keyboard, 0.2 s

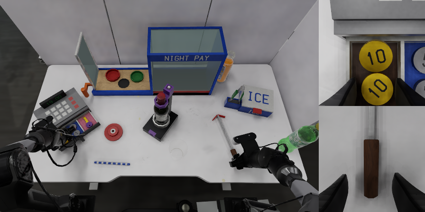R 312 804 186, -7 97 23, 97 1 25, 49. L -424 827 276, -21 94 27, 77 -1 64, 42. Camera 855, -1 88 47, 100 1 0

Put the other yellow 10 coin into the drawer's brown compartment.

R> a30 r24 w19 i3 q5 j2 z16 L> d16 r23 w6 x6
